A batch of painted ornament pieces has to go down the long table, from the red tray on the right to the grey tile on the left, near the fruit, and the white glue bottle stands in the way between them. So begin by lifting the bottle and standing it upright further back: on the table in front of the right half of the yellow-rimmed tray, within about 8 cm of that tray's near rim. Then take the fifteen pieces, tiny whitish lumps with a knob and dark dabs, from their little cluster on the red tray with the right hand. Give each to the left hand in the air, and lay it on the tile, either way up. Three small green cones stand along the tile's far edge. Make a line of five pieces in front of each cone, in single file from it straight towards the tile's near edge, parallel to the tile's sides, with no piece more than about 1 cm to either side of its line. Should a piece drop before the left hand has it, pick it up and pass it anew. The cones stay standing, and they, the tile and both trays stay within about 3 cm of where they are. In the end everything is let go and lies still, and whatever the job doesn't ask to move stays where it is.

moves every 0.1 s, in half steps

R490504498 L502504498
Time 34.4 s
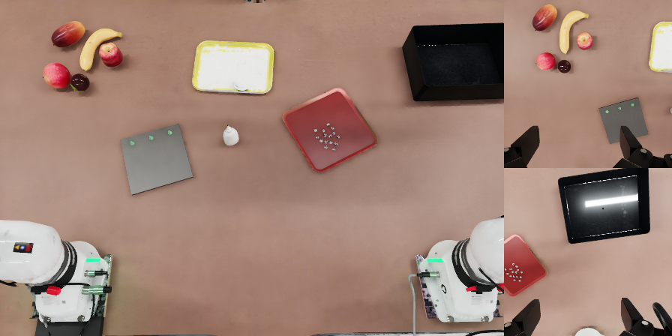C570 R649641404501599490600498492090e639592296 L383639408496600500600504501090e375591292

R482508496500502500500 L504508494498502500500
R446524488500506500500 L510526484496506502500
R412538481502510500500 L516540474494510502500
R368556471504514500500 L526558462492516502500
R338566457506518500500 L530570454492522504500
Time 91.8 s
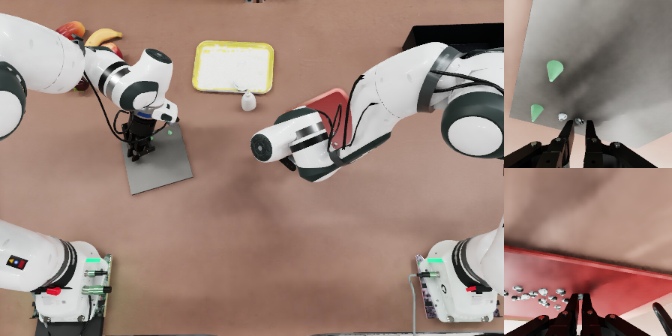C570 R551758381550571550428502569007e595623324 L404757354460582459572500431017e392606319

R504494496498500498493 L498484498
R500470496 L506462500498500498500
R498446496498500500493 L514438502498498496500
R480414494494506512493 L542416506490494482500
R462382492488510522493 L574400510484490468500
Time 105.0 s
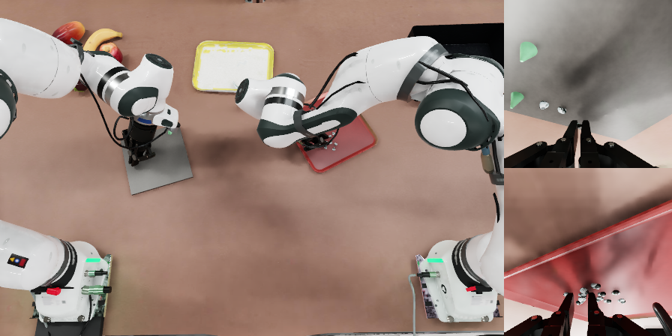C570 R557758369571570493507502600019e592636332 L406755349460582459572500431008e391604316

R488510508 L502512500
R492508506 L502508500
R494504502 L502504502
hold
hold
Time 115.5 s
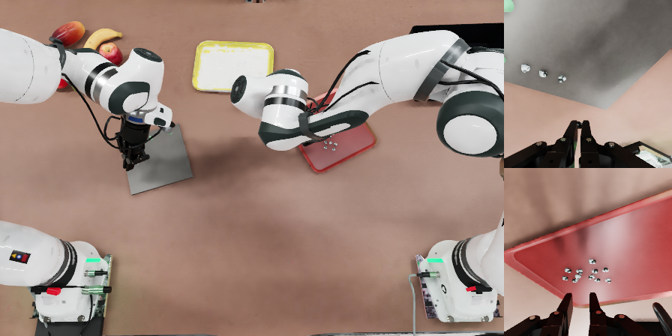C570 R552746370567574505491501600022e594625325 L406745341463581455573495432008e387597306

R506534528504496486500 L510530518512504510492
R510522528504494490500 L512526520508502504492
R512520524504494492500 L512524520
R512524520502494492500 L512524518
R514526518502494492500 L514522518
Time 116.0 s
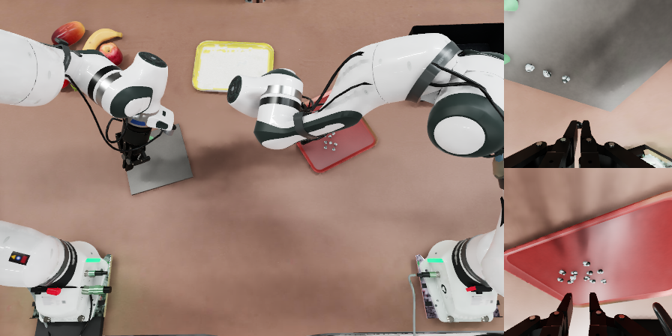C570 R552747372569572506491500600022e592628326 L405746342461581457572499431008e388598307

R512526514502494494500 L516522516
R506522508500496496500 L514520512
R502514504 L512514510
R498504502 L510506510
R496496502 L506500510
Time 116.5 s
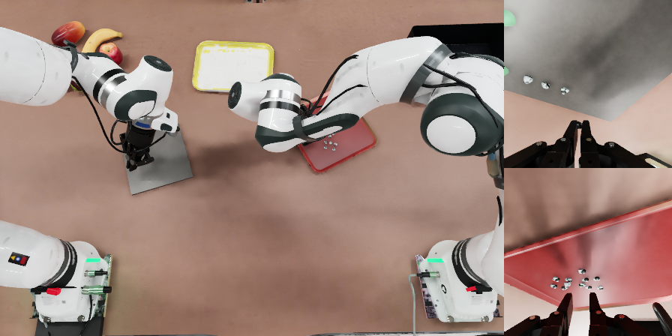C570 R553750373570571507489500599022e591631328 L407749342460582459572500430008e389599309

R498492500 L502498508
R498494498 L498496502
R500496496 L498496498
R502496496 L498496496
R502496496 L498496496
R502498498 L498496496
R502498498 L498496496
R502498498 L498496496
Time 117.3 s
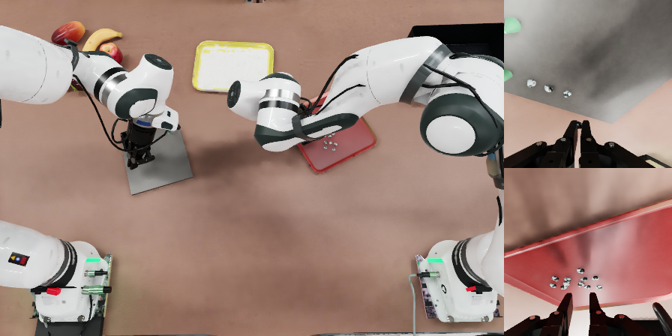C570 R552750374570571507489500599022e591631328 L408749344460582459572501431008e389599310

R502498498 L498496496
R502498498 L498496498
R502498498
R502498498
R502498498
R504498498
R504498498
R504500498
hold
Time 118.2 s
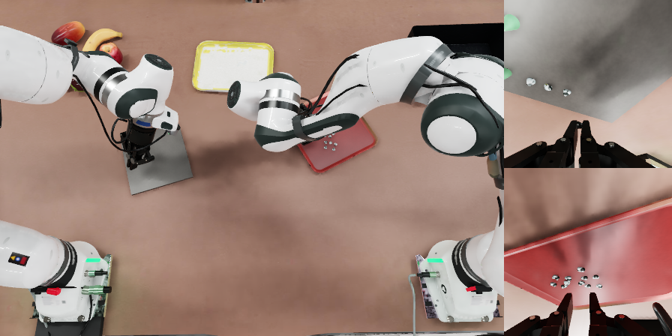C570 R552749373570571508489500599022e591631328 L407749343460582459572500431008e389599310

hold
hold
hold
hold
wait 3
R496504498 L500502498
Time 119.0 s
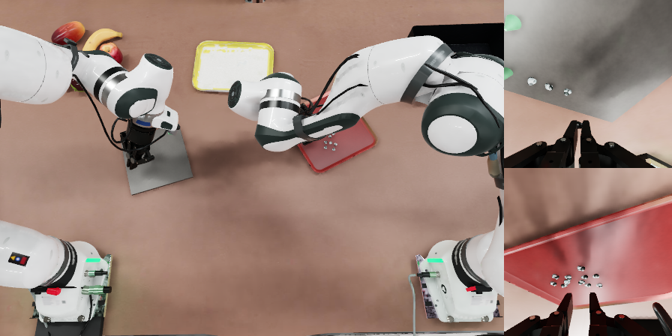C570 R553749374571570507489500599022e591631328 L407748344460582459572501431008e389599309

R496508498 L500506498
R496518498498500500500 L500514498
R496528500 L500522498
R496538500496500500500 L500532498
R494546502 L500540498
R494546504 L500544498
R494542506 L502548500
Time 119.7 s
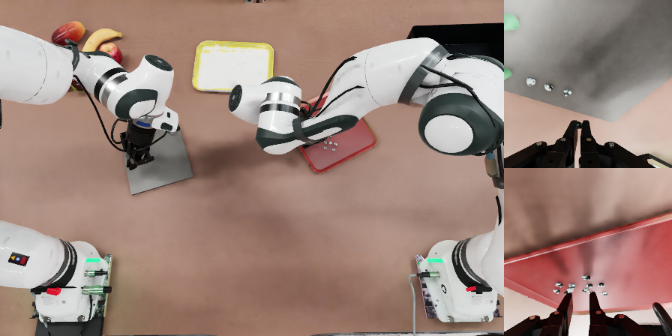C570 R553753372571571506489502599022e591632328 L407749343459582459571501430008e389600310

R494536510 L504548500
R492532514 L504548500
R492528514 L504546502
R492528516 L502544504
R490526516 L502540504
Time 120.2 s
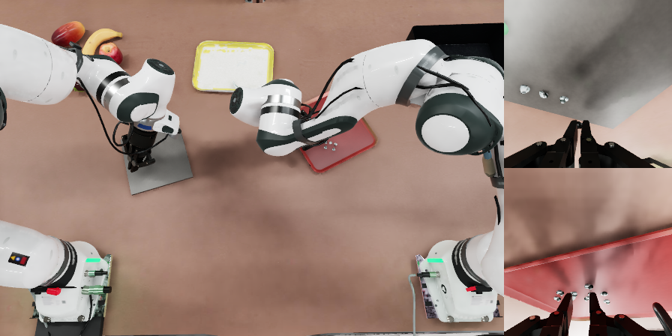C570 R554756371570571506489503599022e590634329 L407752343459582459571500429008e390601312

R490524516 L502536504
R490522516 L502534506
R490520518 L502532506
R490518518 L502528504
R490516516 L502520502
